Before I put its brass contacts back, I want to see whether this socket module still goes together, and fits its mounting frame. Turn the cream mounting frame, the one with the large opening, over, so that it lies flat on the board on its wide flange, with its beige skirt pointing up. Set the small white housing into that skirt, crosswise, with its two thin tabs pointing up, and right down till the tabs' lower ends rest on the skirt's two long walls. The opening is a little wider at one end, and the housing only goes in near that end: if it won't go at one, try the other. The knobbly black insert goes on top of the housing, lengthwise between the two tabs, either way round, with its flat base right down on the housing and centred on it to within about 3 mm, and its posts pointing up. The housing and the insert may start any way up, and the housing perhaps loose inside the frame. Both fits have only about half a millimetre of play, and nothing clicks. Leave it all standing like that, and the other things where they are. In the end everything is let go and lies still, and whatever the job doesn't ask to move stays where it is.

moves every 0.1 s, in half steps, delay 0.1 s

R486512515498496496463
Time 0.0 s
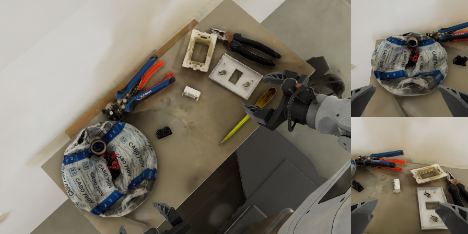C572 R546735347433556549560502580079e642653278 L479739276453560565580498560079e549652183

R474522528498490493463
R459526544498486493477
R455532548497486492495
R452532551497486492500
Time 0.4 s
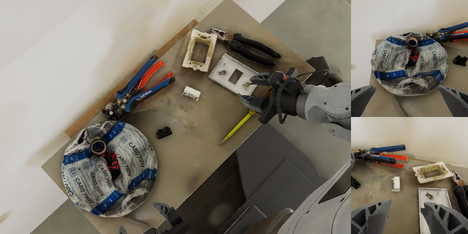C572 R541741352433561542554501584043e638658285 L479739276453560565580498560079e549652183

R470518532498490496500
R470516535500490494500
R465532538495486490500
R454530553498486490500
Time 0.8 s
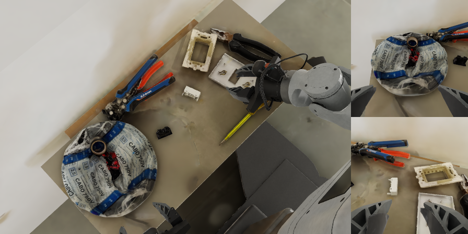C572 R534746359433566535547501588043e632664295 L479739276453560565580498560079e549652183

R470516535500492494500
R469518534500490494500
R465532538495486490500
R459528550497486492500
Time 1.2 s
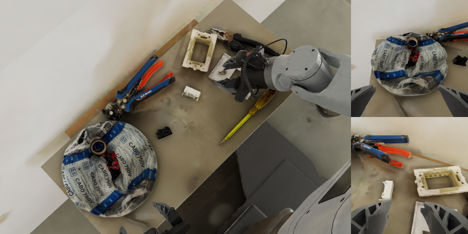C572 R528752366434570528539500592043e625668305 L479739276453560565580498560079e549652183

R472516536500492494500
R478514529500494494500
R478518523497492494500
R478514526500492494500
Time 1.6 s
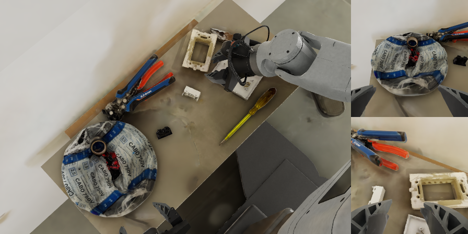C572 R522756372436574522533500594043e617670314 L479739276453560565580498560079e549652183

R482510522501494496500
R486510517
R488508513499496499500
R488506508
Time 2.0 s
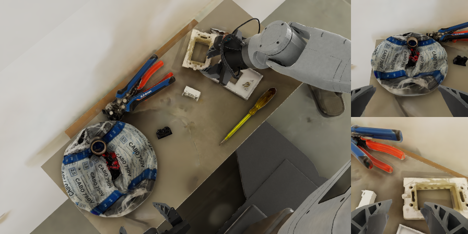C572 R519759376437575519529500596043e611670320 L479739276453560565580498560079e549652183

R489504509500498497500
R492504506
R490504505499496499500
R492506506
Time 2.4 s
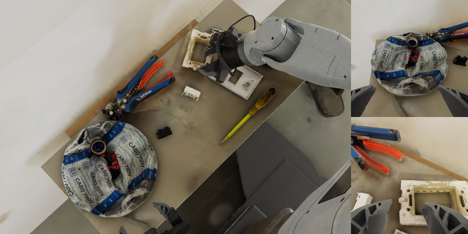C572 R518760378438576518528500596043e609670322 L479739276453560565580498560079e549652183

R492502506
R496500502
R497500497
hold
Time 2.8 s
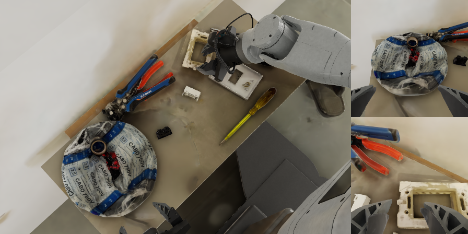C572 R517761379438577517527500596043e607670323 L479739276453560565580498560079e549652183

hold
R487514499
R480524501499498501500
R479524502497498503500
R485518505
R486514503
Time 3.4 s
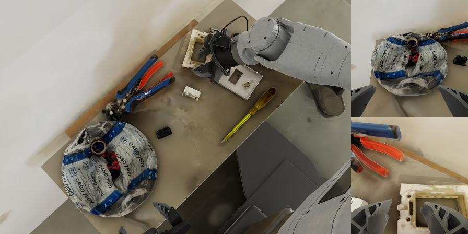C572 R514765379437576516526501597043e602670325 L479739276453560565580498560079e549652183

R487510502
R489508503
R492508503
R492508503
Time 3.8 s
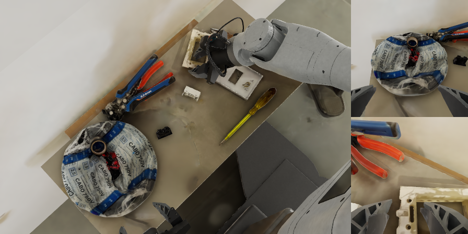C572 R512767379437576516526502597043e598670326 L479739276453560565580498560079e549652183

R492508503
R492506503
R494504503
hold
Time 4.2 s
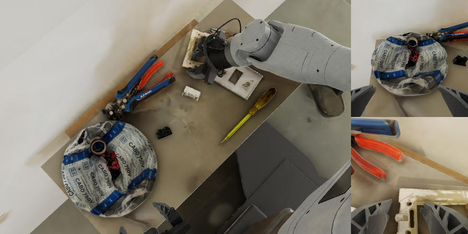C572 R510769379437576515526502597043e595669326 L479739276453560565580498560079e549652183

hold
hold
hold
R500498500500500500460
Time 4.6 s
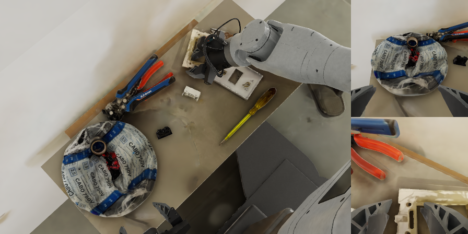C572 R510769379437576516526502597043e594669327 L479739276453560565580498560079e549652183

R500500500500500500460
R500502500499500499473
R503502500499500499479
R503502497499500499479
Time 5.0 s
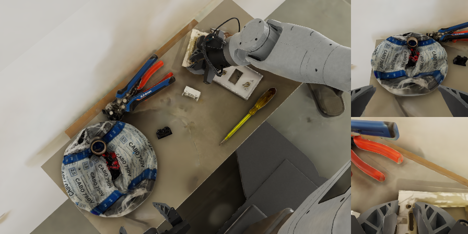C572 R510768380437576516526502597022e594669327 L479739276453560565580498560079e549652183

R503502497500500500479
R503484497
R503466500
R500454506
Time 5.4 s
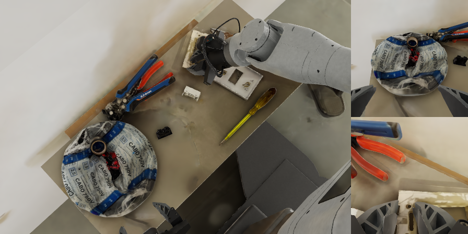C572 R510767379437576515526502597022e596670326 L479739276453560565580498560079e549652183

R500454506
R500472503
R500490503
hold
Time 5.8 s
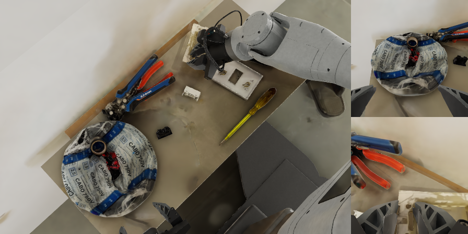C572 R510760379437576515526502597022e601670325 L479739276453560565580498560079e549652182

R500498503
R500498503
R500498503
R500498503
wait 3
R502486483490502502490 L502498507504506498486
R504472463479504502490 L503496517507512496486
R508454439465510506490 L501494525512520492492
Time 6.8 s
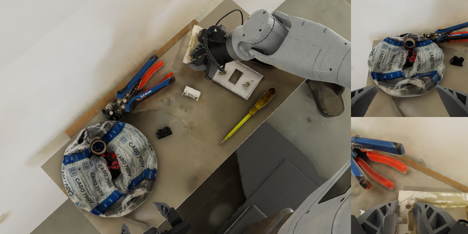C572 R510758377437576512527507596022e603670324 L480739277455559567582496558070e547652182

R507440419454514509490 L503492532517526491500
R498440417448514509490 L500492533518526492500
R490446420444514508490 L501492534519526491500
R479450426442516509490 L501492534517528491500
